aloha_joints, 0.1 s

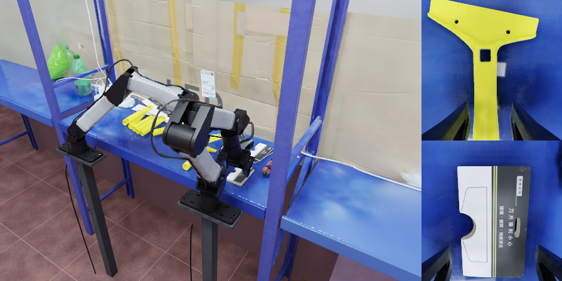R joints 2 57 28 -47 5 2, 179 -318 34, 25 -8 -97, -2 -100 8, 79. L joints -69 139 120 -67 -14 -74, 208 -129 28, 26 3 -97, 9 -100 -1, 42. Camera -661 -705 749, 73 43 -54, 51 -86 0
[-1.211, 2.421, 2.088, -1.176, -0.253, -1.298, 0.43, 0.034, 0.995, 0.489, -0.815, 0.085, 0.027, 0.80]

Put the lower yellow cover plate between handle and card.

[-1.194, 2.343, 2.166, -1.316, -0.238, -1.215, 0.43, 0.091, 1.029, 0.732, -1.040, 0.087, 0.131, 0.80]
